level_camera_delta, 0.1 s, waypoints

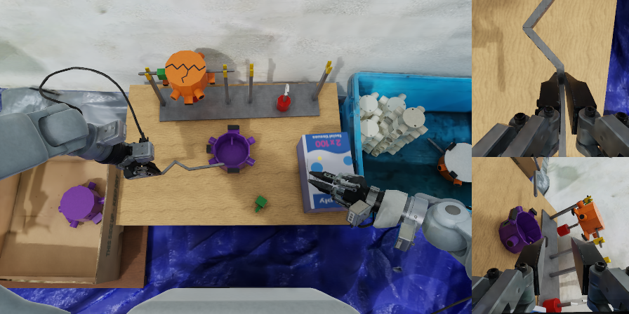R 175 785 178, -86 27 43, -1 -85 53, 26. L -227 875 215, 44 89 -8, 13 -15 -98, 7. Camera 1184, -2 96 28, 100 2 0

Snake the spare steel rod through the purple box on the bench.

R480490520540475490501 L540450520488505498493
